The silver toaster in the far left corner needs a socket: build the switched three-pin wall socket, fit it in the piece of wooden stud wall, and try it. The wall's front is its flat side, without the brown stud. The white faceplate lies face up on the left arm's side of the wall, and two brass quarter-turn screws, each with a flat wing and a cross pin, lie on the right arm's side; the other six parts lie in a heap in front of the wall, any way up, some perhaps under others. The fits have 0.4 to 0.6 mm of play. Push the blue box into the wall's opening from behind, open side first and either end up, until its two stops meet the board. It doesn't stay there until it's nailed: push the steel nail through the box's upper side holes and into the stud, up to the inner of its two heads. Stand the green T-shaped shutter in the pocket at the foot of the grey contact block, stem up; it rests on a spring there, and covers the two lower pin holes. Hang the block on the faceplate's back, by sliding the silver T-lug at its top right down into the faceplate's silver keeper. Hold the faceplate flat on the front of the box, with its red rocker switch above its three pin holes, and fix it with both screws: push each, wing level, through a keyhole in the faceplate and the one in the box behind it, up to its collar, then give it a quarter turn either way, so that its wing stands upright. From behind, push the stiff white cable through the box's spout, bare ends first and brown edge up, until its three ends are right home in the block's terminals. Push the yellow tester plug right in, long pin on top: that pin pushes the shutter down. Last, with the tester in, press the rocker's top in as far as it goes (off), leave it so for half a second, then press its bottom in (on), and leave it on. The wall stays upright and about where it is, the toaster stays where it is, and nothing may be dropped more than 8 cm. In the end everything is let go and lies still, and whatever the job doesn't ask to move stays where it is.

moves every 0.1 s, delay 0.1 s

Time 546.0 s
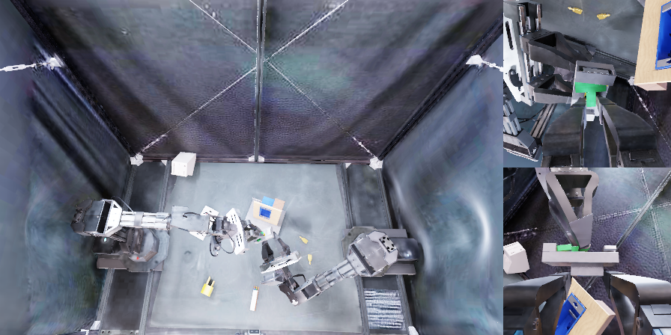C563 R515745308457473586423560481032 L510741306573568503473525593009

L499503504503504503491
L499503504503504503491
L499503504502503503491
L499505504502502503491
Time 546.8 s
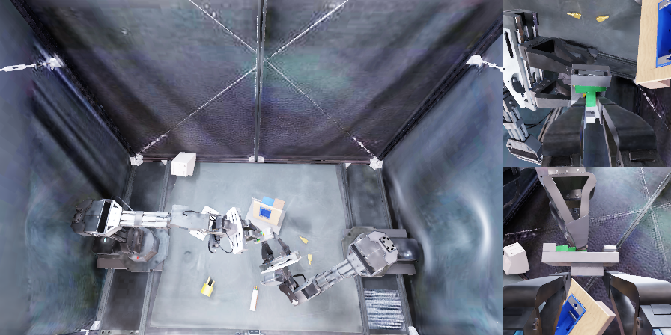C563 R515745308457472586423560481032 L509741306572569501478521595009

L501501503
L500502502
L500501502
L500501502
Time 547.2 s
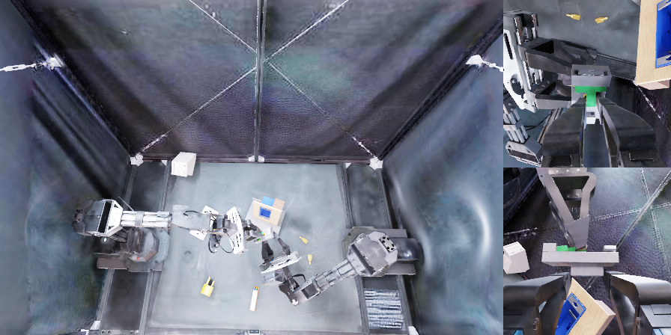C563 R515745308457473586423560481032 L509742306571570502478520596009

L500501502
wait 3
L500501501
L500501500500501501491
L499501500501502501491
L499502499502503502491
L499501499502504503491
L499502499503504503491
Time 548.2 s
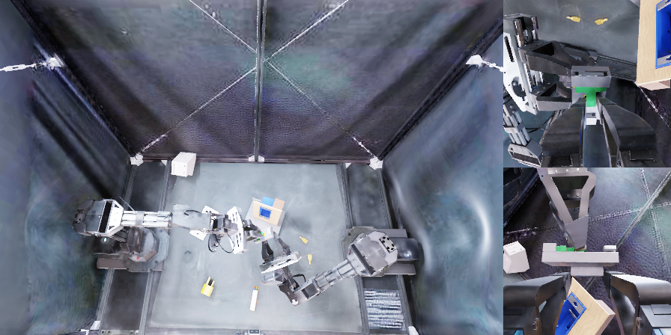C563 R515745308457473586423560481032 L509742306570571501480518596009

L499501499503504503491
L500501499503504503491
L500501499502503502491
hold
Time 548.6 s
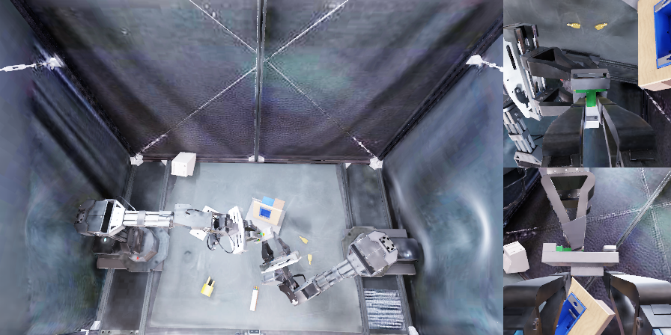C563 R515745308457473586423560481032 L509743306567574500484515598009

hold
hold
hold
hold
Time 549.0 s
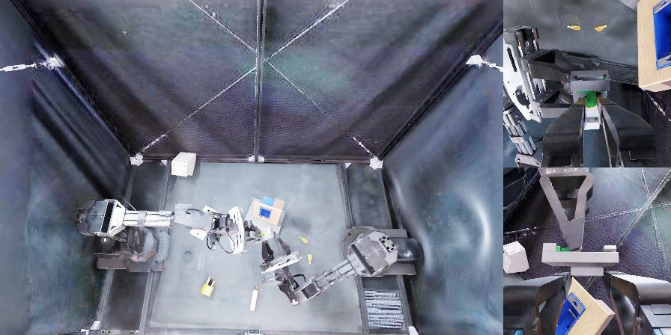C563 R515745308458473586423560481032 L509743306567574500485514598009

hold
hold
L501499500500501500537
L501499499500501500537
L501499500500500500529
